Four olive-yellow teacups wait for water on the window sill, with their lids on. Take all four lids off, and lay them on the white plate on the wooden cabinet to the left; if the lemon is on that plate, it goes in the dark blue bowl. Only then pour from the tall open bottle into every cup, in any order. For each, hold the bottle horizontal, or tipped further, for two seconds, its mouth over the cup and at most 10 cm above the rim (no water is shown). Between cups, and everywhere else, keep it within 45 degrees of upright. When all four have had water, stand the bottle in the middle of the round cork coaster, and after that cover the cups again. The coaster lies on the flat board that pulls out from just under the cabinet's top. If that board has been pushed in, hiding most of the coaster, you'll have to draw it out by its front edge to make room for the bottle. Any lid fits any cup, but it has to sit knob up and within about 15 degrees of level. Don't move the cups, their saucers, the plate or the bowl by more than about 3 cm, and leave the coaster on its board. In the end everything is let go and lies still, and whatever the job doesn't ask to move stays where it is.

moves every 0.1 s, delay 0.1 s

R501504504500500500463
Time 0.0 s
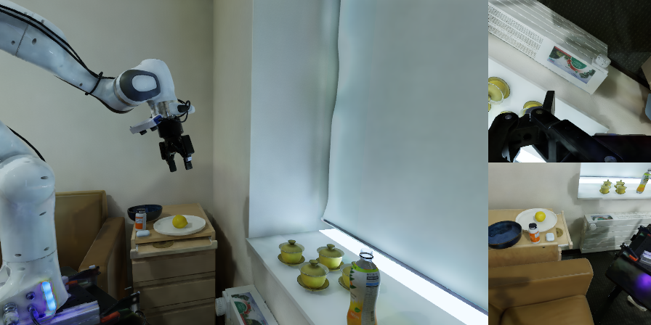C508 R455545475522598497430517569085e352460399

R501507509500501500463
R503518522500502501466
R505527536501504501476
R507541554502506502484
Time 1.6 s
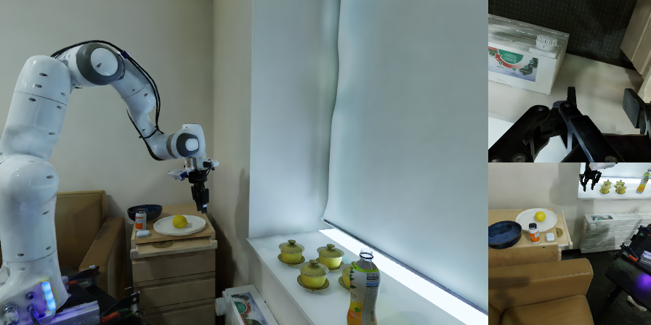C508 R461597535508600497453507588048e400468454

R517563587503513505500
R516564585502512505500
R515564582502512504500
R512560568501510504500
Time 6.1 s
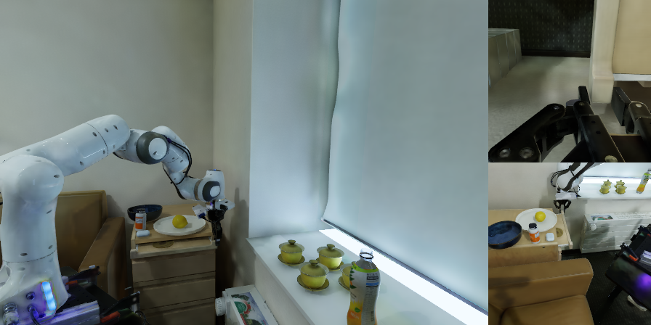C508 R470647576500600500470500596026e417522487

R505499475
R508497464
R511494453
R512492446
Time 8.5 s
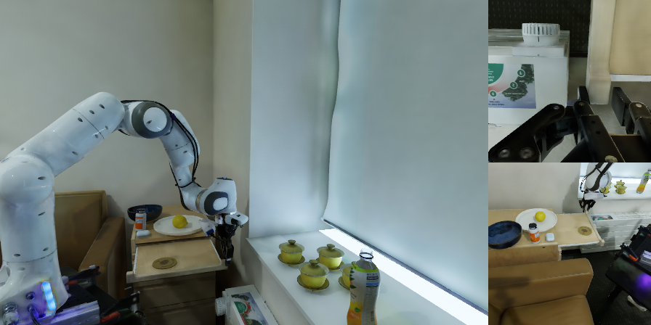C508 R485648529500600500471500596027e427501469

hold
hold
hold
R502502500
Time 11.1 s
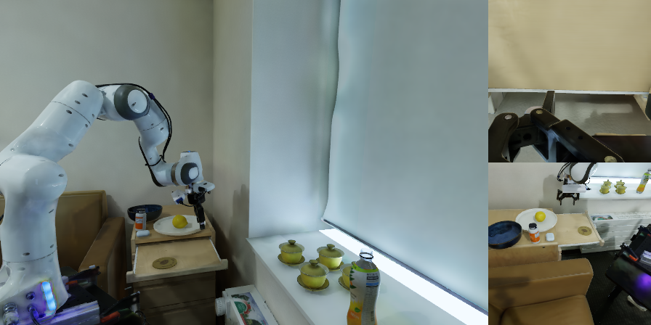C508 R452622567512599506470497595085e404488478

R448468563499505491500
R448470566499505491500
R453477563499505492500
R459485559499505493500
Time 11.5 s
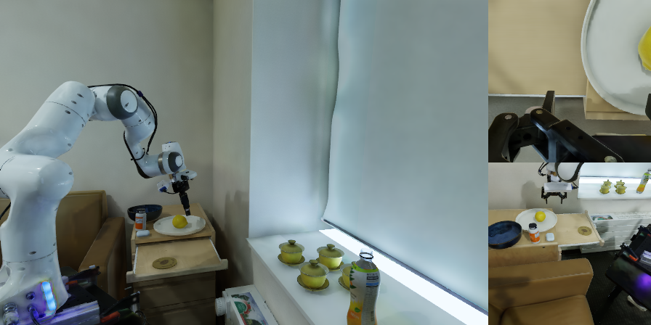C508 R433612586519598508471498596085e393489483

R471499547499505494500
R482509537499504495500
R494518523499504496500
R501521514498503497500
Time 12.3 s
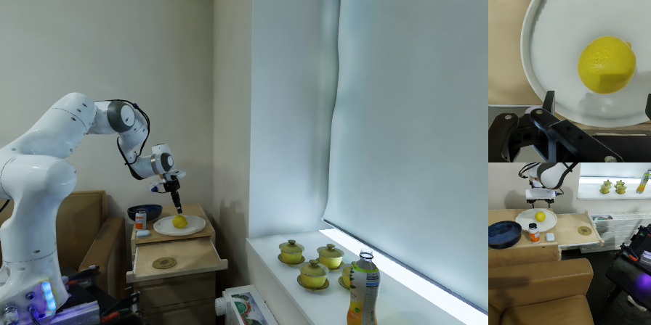C508 R423616601523597507473499596085e386499492

R499496504499503498500
R499497503499503498500
R498499502
R498500501
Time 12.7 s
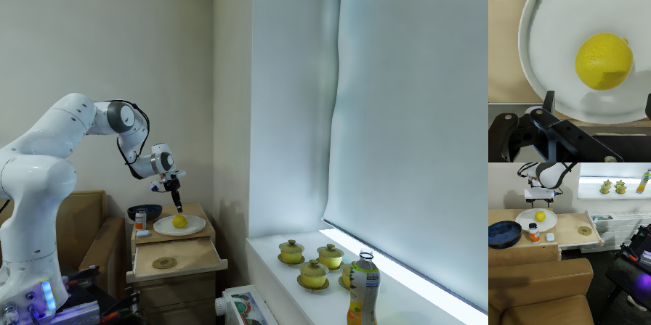C508 R423615602524597507475499597085e386499492

hold
hold
hold
hold
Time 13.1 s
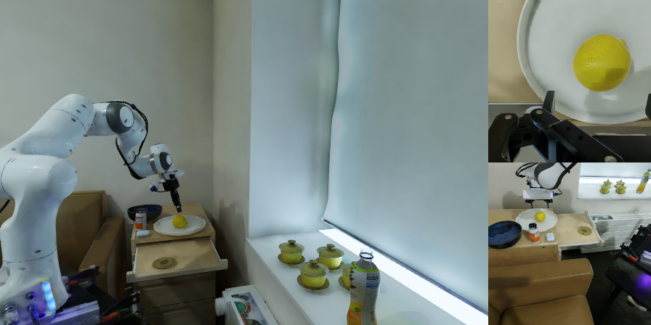C508 R423615602526596506476501597085e385500493

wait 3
R498503501
R497506502
R494514504
R491523506
R491531507
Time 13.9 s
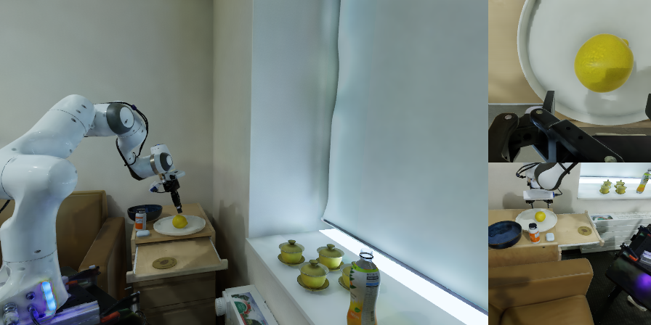C508 R423616602526596505476501597085e385501493

R492536507
R495535507
R498531508
R499523508503499501500
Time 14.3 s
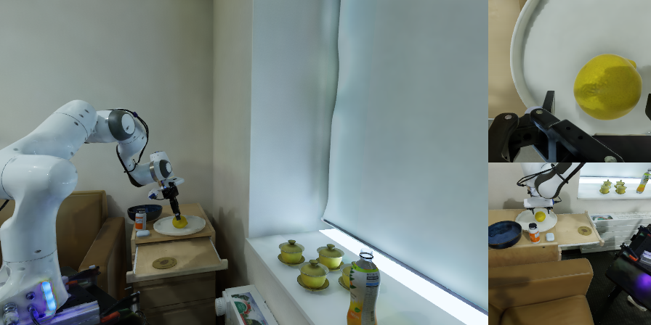C508 R421626601525597503476503597085e384507496

R500516508503499500500
R501509508503499500500
R501504507503499500500
R501501507503500500500
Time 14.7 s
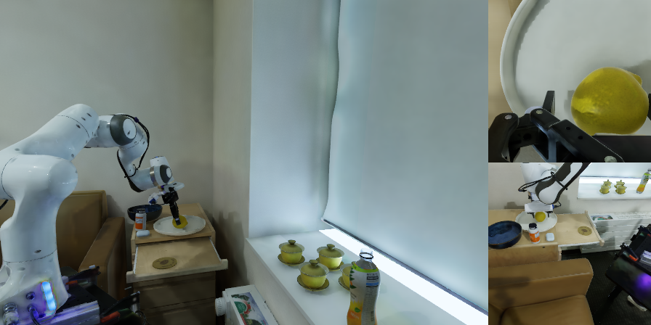C508 R420631602525597503476503597085e384510497

R501500506503500500500
R501501506
R501501505
R501502504
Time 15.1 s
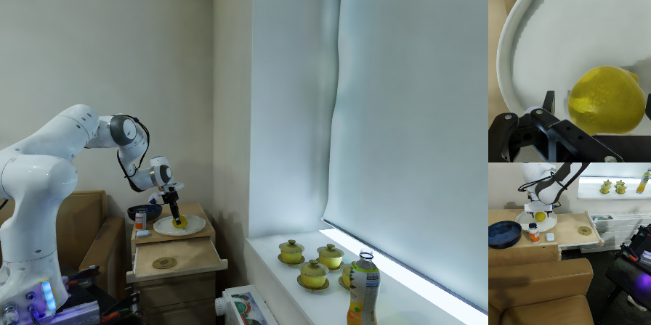C508 R420631603525597504476502597085e385511497

R501502502
hold
hold
hold
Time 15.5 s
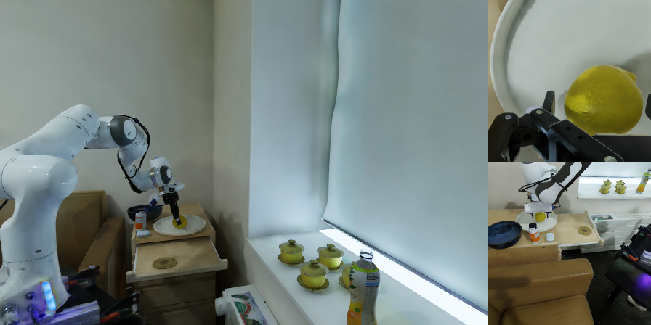C508 R421631603525597506475500597085e385511497

hold
hold
R500499499500500500460
R500500499500500500460
R500500499500500500460
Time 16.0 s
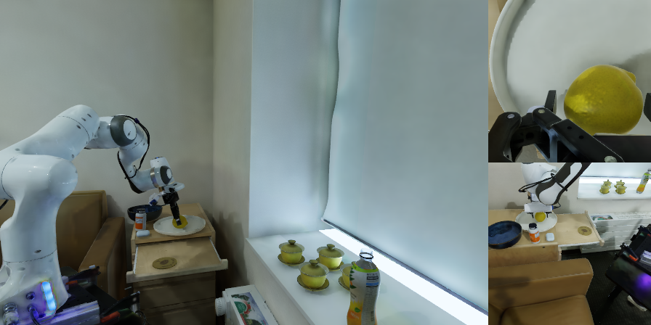C508 R421631604525597506476500597078e385511497

R500500499500500500460
R500501499500500500460
R499501498500500501460
R499501498500500501460
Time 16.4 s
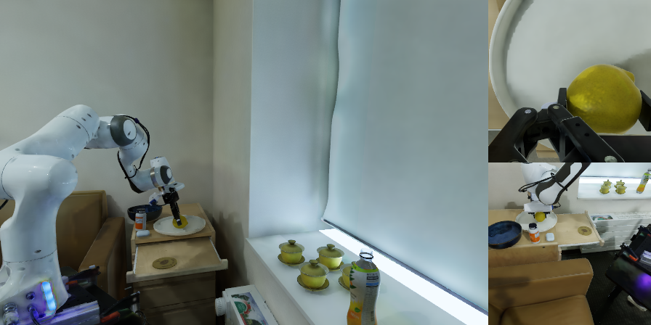C508 R421631604525597506476500597064e385511497

R499501498500500501460
R499501498
R499501498
hold
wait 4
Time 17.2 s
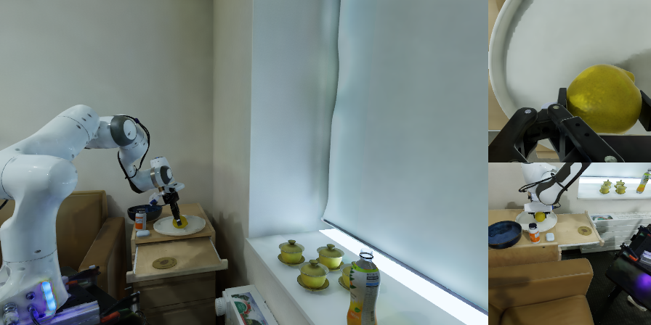C508 R421631604525597507476500597064e385511497

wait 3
R499493498
R499487498
R495470501499495499490
R492455504500491499490
R476444515501481498490
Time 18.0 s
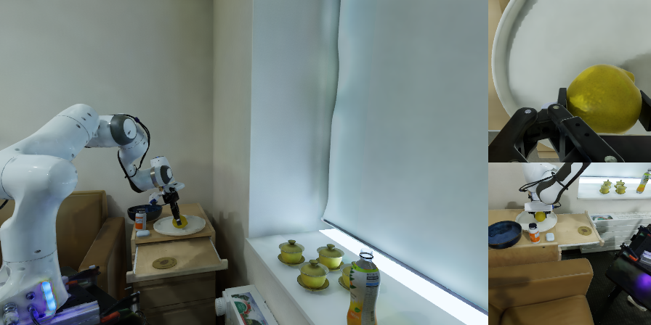C508 R420630604524597507475499597064e385509497

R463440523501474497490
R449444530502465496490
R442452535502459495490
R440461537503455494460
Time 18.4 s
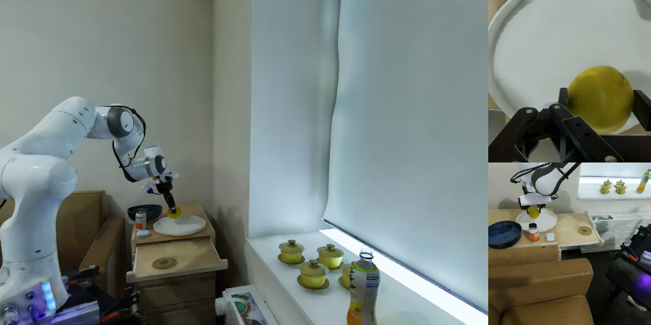C508 R409616611521597515452497588059e383503494

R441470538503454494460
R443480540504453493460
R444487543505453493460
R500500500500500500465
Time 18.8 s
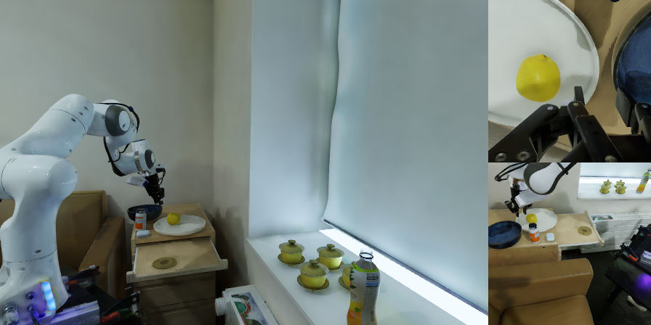C508 R388608620514596526419496558030e381500493

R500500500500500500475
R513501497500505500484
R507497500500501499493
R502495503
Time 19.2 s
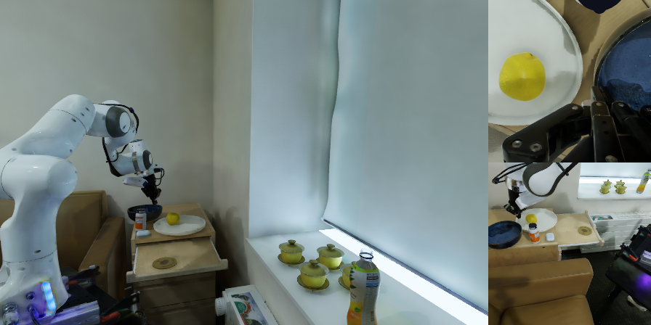C508 R385609620512596527415496553000e381500494

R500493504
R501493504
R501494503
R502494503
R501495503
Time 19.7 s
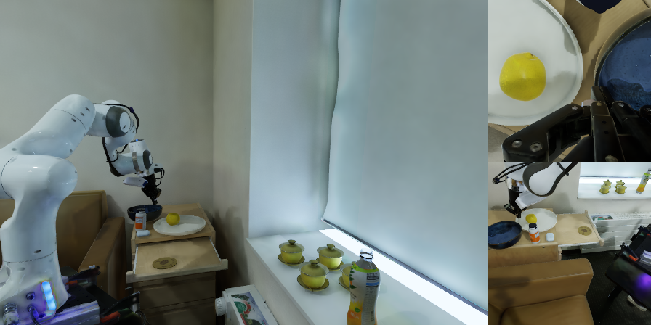C508 R385608620512596527415496553000e381500494

R501497502
R501498502
hold
hold
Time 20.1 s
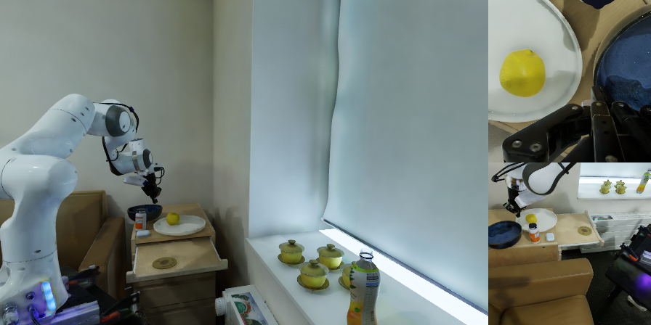C508 R385607620512595527415495553000e381500493

hold
R502501501
R502501501
hold
hold
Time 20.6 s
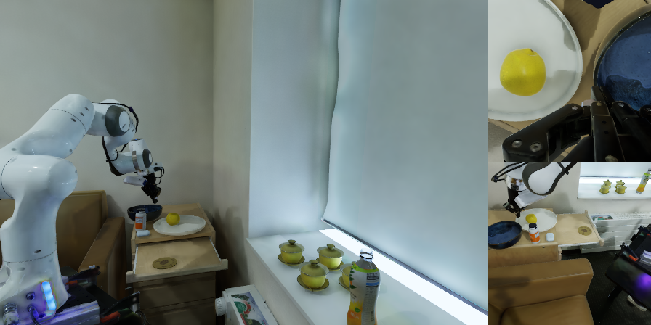C508 R385607620512595527415496552000e380500493

hold
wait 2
R506501499499501500540
R512500498499501500540
R531498495498503499540
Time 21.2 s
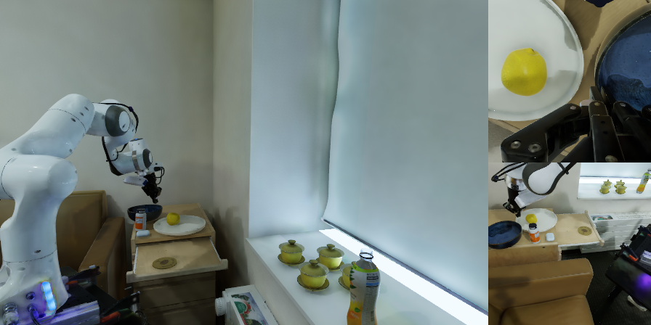C508 R386607620513595527415496553007e381500493

R546496491497505499540
R558495489497506500540
R562495487496507500540
R549504488497505501540
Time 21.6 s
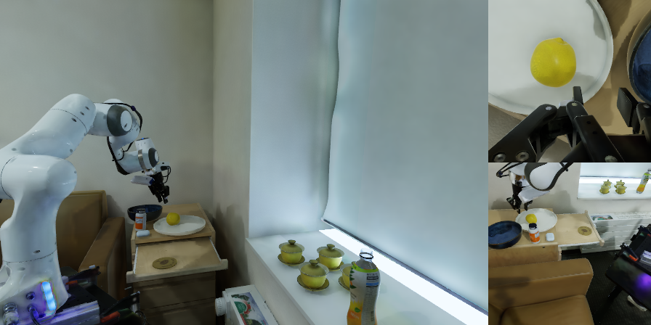C508 R399606618517596524419500558041e383500493

R534512490497502502539
R514519494498500502531
R503524497499498502522
R498519500499497503514
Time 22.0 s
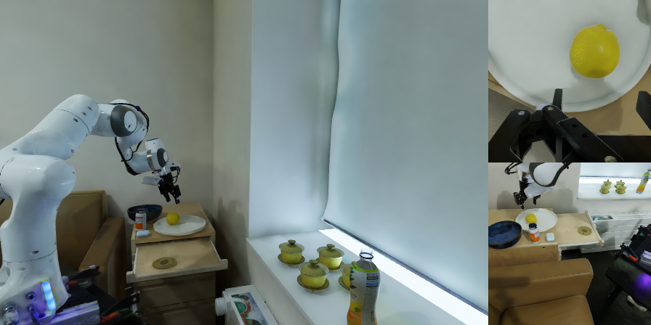C508 R411609615519596521422502563075e387501493

R497513503500497502505
R498506505501497502500
R498502505501497502500
R498501505501497502500
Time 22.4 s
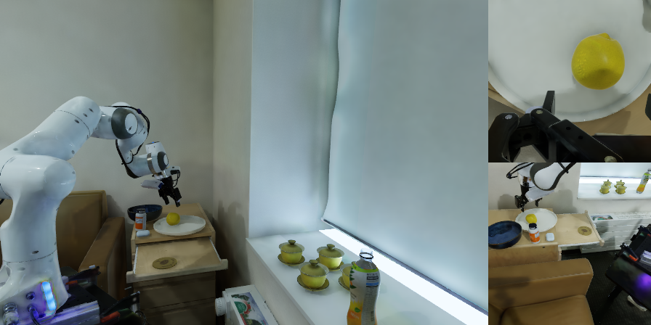C508 R411612614519596519422503563085e388503493

R498502504501497502500
R498503504501498502500
R498503503
R499502502
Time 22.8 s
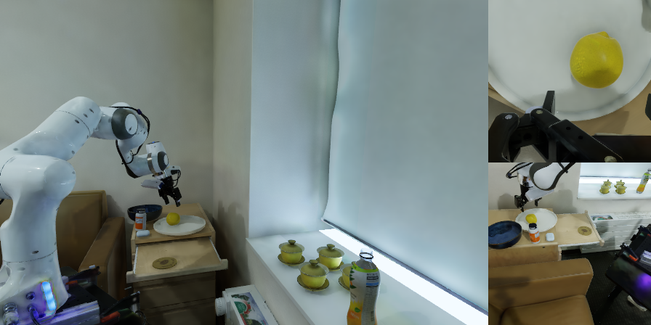C508 R411612615518596520421502562085e388503494

R499501502
hold
hold
hold
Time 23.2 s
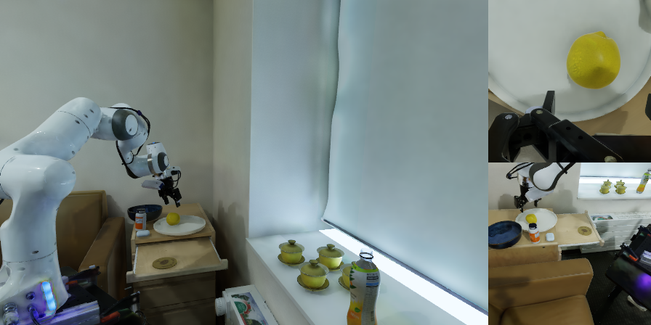C508 R410613616517596521421501561085e388504494

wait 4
R500504499
R500507499
R500517498
R500526498500499501500
R500534498
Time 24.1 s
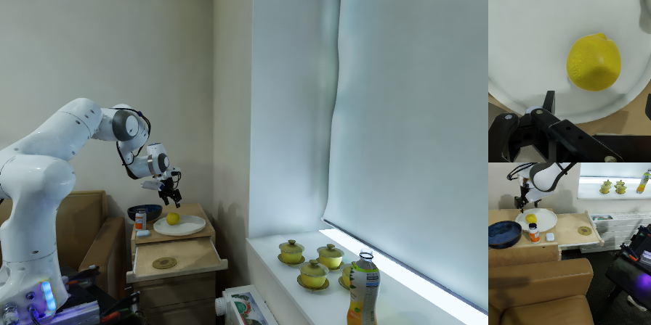C508 R410615616517596521421501561085e388505494

R501539499
R501536500
R501531502
R502522503
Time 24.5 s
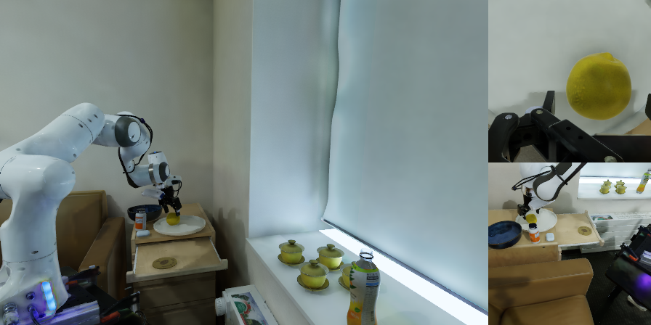C508 R410626614515597520420499561085e389510496

R503515504
R503508503
R504503503
R504500502
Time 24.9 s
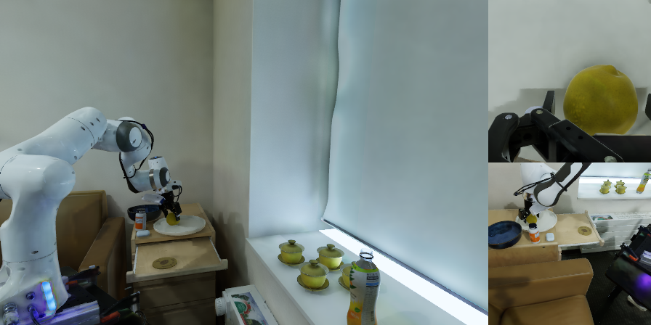C508 R409631615514597521420499561085e389514497

R504499502
R503500501
R503500500
R503501500
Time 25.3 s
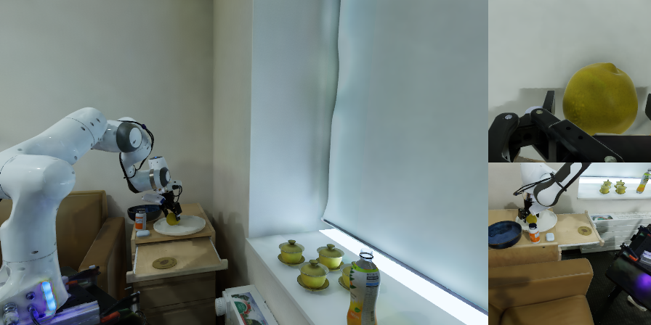C508 R409631615514597521420499561085e389514497

R502500500
hold
hold
hold
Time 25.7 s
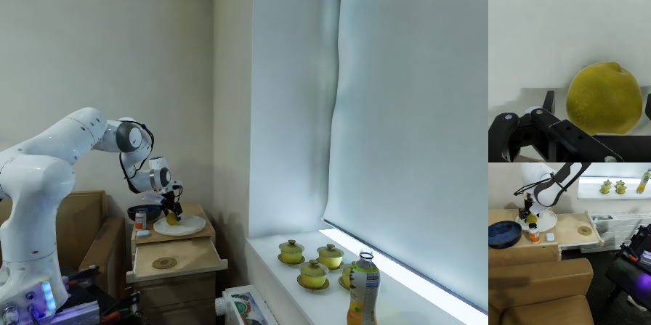C508 R410631615515597521420499561085e389514497

hold
hold
R501501500500501500460
R501501500500501500460
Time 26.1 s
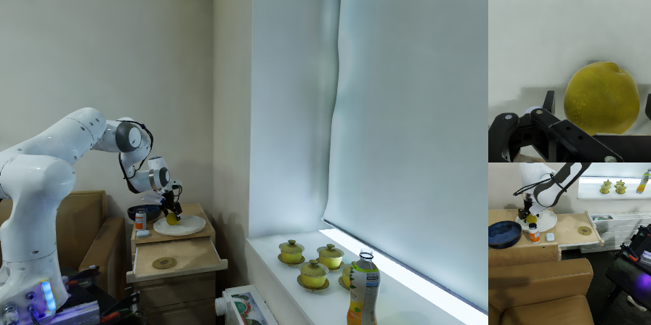C508 R410631615516597521420500560083e389514497

R501501500500501501460
R500501500500501501460
R500501500500501501460
R499502498499501501460
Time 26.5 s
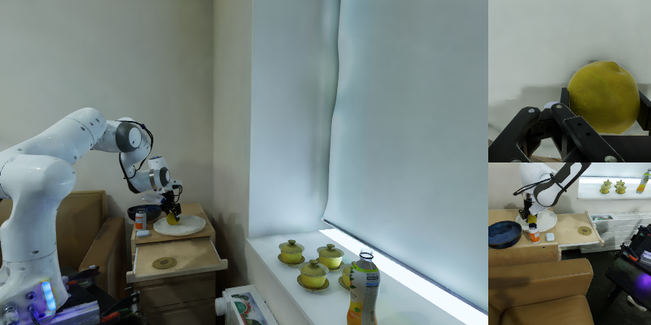C508 R410630616516596521420500560059e389514497

R499502498499501501460
R499501498499501501460
R499501498
R499501498
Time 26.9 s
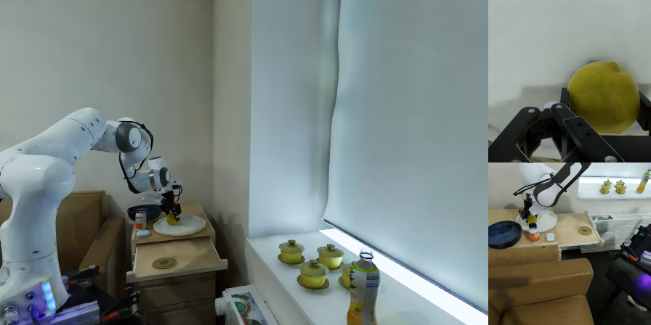C508 R410631616516596521420500560060e389514498

R499501498
hold
hold
hold
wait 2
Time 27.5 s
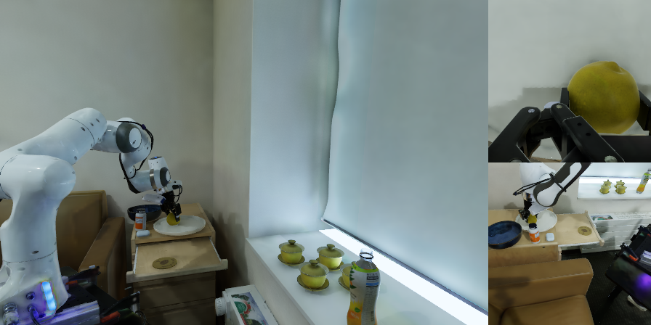C508 R410631615516597521421500561060e389514498

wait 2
R499495499
R500489499
R497473500501498500490
R495457502501496500490
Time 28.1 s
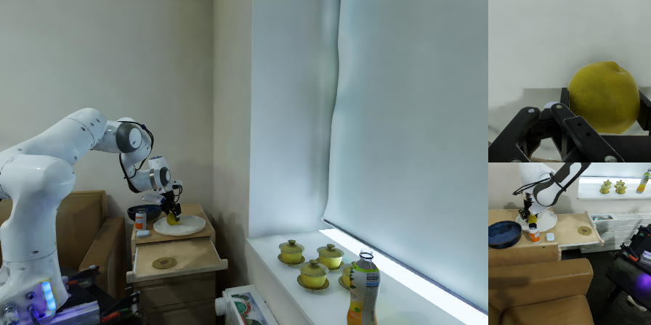C508 R410630615515597520421500561060e389514497

R483441508502489499490
R471430513503483498490
R452430520504476498490
R439436524504471497490
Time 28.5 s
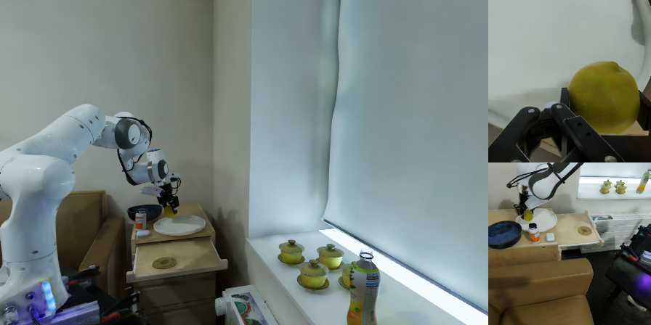C508 R404619620513596523416498554060e388510496

R428455528504467496490
R424472533505466495490
R428492536506468495490
R434507539506470495490
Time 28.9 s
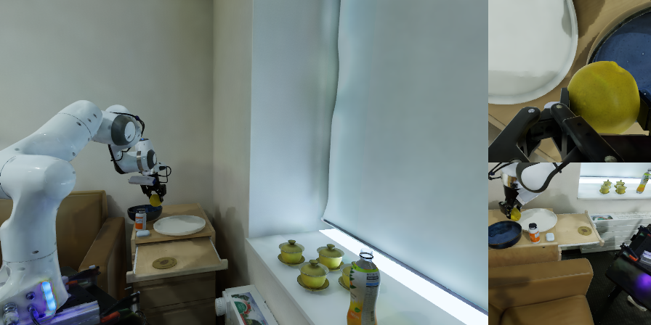C508 R382607627505596529404497528060e384507496

R452524535506475496490
R467535531506479496490
R484539525506485496490
R494537522506489496490
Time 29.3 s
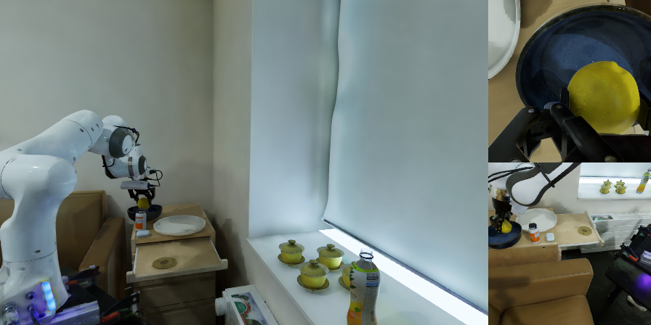C508 R366616632499595531400497506060e379517500

R499526521507493497490
R499516520507495497490
R498506519507495497490
R497500518506496497490
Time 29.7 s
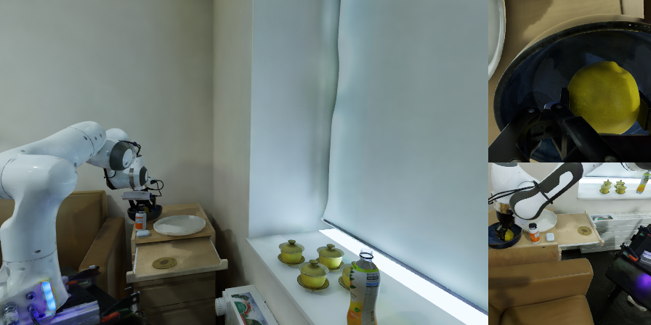C508 R366628633498595531400497502060e378528502

R497494516506496497490
R497495514505496497490
R497494512505496497490
R497494511505496497490
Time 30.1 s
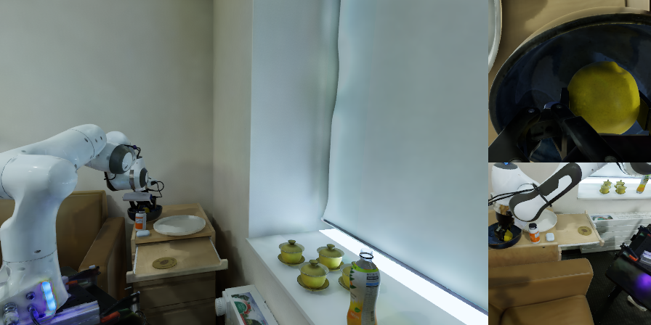C508 R366629635498595532400497501060e378530502

R497494510505496497490
R497494510505496497490
R497494509504496497490
R499495507503498498490
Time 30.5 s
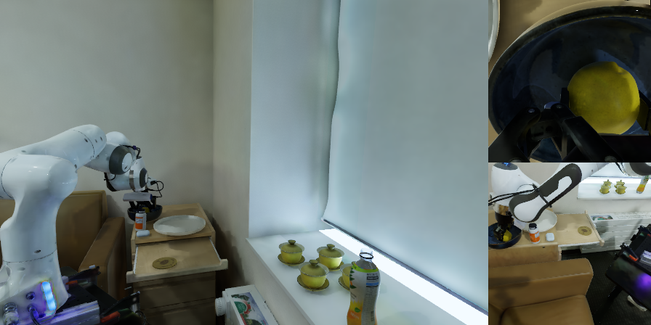C508 R365628636498594534400498499059e377531502

R500496505
R502497503
R502498501
R502499500
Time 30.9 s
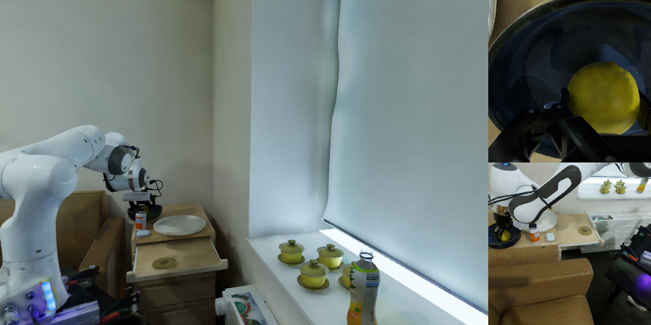C508 R365627638499593536400500498059e376531502

hold
hold
hold
hold
R500500499500500500518
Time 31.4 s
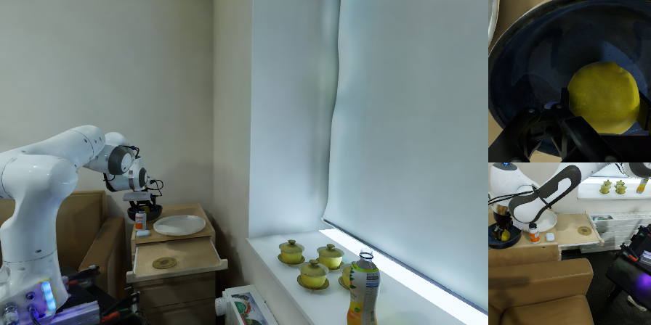C508 R365627638499593536400500498059e376531502

R500500499500500500518
R500500499500500500518
R500500499500500500512
R500494498
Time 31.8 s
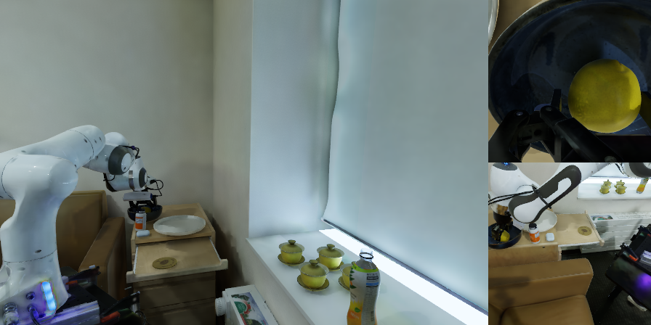C508 R365627638499593536400500498075e376531502

R500488498
R503472495
R507459492499501500500
R520455478498503500500
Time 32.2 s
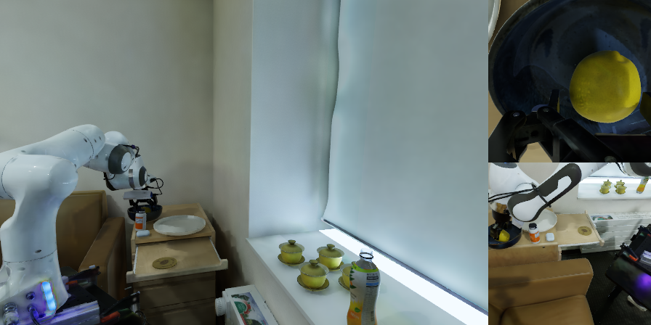C508 R365624639499593538400500498077e377529502

R533458463496505501500
R552468444495509501500
R566477429495511502500
R573485418495514502500
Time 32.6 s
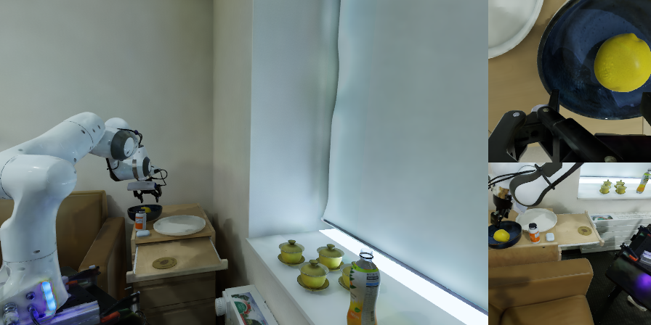C508 R375612636501592538400501501077e382516499

R575489411495515503500
R573490408495516503500
R570490408496517503500
R567489409496517503500
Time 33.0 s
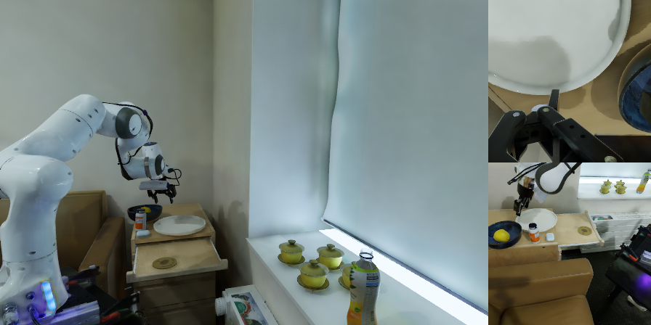C508 R401609618506593536401501514077e393499490

R565489411497518503500
R564489413497519504500
R564490416497519504500
R564490418498520504500
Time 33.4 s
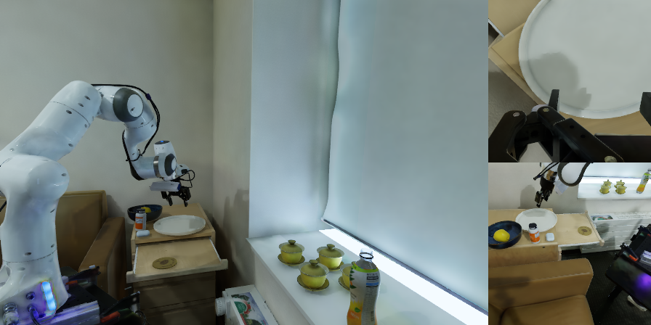C508 R425607597510594533404500529077e399487479

R564490420498520503500
R564491422498519503500
R563491424498519503500
R563491426499519503500
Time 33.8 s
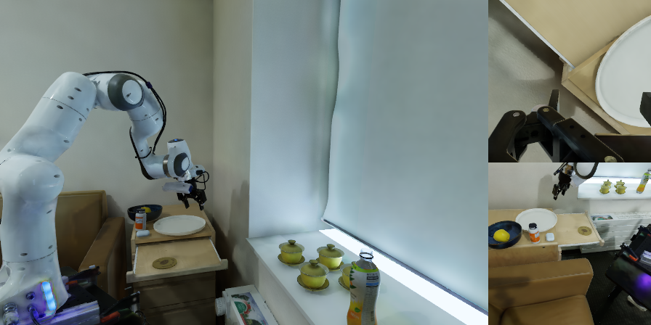C508 R448606576515595528412500547077e404480470

R563491427499519503500
R563492428499518503500
R563492430499517503500
R563493431499516503500
